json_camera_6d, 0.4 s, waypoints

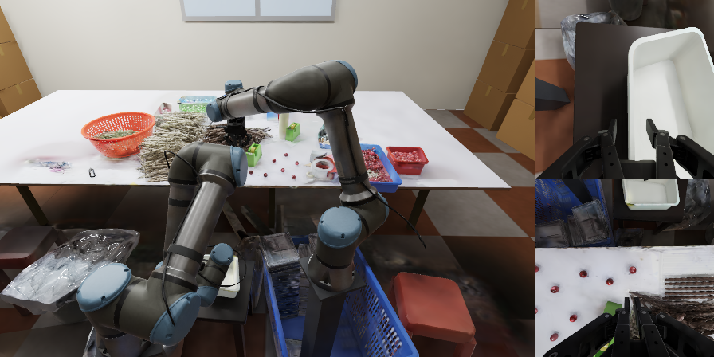R -136 -128 1341, 0 82 57, -100 -1 2, 10. L -241 451 1169, -31 63 71, 16 -70 70, 50. Camera 782, 0 -82 -57
{"right": {"position": [-0.136, -0.128, 1.341], "rotation": [-0.024, 0.566, -0.824, -1.000, -0.012, 0.020], "gripper": 0.010}, "left": {"position": [-0.241, 0.451, 1.169], "rotation": [-0.937, -0.331, -0.114, 0.163, -0.699, 0.697], "gripper": 0.050}}

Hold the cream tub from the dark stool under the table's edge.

{"right": {"position": [-0.136, -0.128, 1.341], "rotation": [-0.023, 0.567, -0.824, -1.000, -0.011, 0.021], "gripper": 0.010}, "left": {"position": [-0.241, 0.451, 1.169], "rotation": [-0.938, -0.326, -0.122, 0.152, -0.699, 0.698], "gripper": 0.008}}
